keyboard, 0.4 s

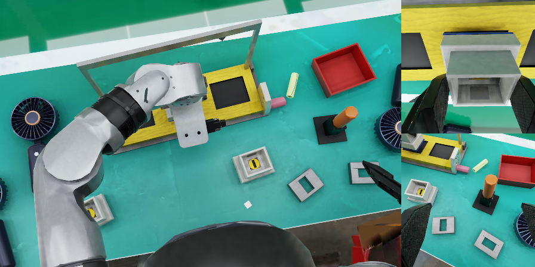R 275 539 112, -46 60 65, 84 6 54, 82. L -35 659 232, -6 97 22, -97 -1 -24, 49. Camera 731, 0 97 25, 100 0 0

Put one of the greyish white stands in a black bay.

L> a1 f7 w7 i1 q1 j1 x42
